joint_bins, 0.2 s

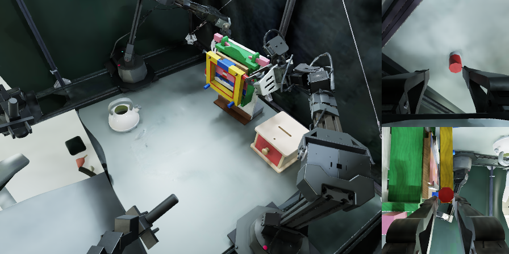R joints -51 -12 24 65 56 -88, 196 -95 286, -12 88 -47, -99 -15 -3, 18. L joints 60 22 4 5 77 9, 336 292 62, -16 19 -97, -68 -74 -3, 46. Camera -311 -529 794, 35 55 -76, 84 -55 -1

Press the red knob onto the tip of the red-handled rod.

128 128 128 128 128 128 54 127 128 129 129 127 127 186
